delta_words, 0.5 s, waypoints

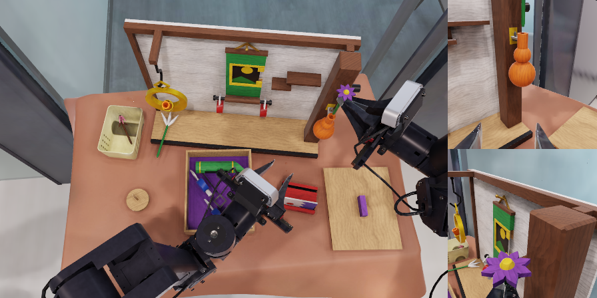R 197 548 301, -77 0 64, 64 -5 77, 4. L 99 675 217, 65 0 76, 76 0 -65, 38. Camera 813, -1 93 37, 100 1 0

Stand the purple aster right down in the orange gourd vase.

R right 2 down 7 away 1 tipnear 1 cw 1 tipleft 1 close 4 L right 0 tipaway 0 open 1
